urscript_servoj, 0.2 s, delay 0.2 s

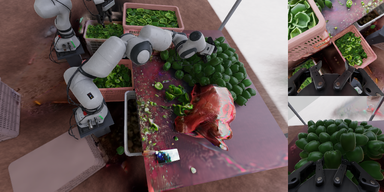R joints 14 56 -20 -66 25 160 4, 923 -385 556, 66 -5 -75, -23 -96 -14, 60. L joints 110 52 -136 -161 36 128 -1, 322 190 621, 14 -21 -97, -82 -57 0, 89. Camera 68 -814 1302, 29 38 -88, 88 -46 9
servoj([0.2504, 0.9819, -0.3535, -1.1529, 0.4382, 2.8002, 0.0689]) # right
rq_move(83) # right
servoj([1.9222, 0.9052, -2.3806, -2.8067, 0.6352, 2.2321, -0.0220]) # left
rq_move(1) # left

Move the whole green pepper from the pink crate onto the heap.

servoj([0.2496, 1.0045, -0.3583, -1.1231, 0.4482, 2.8019, 0.1092]) # right
rq_move(196) # right
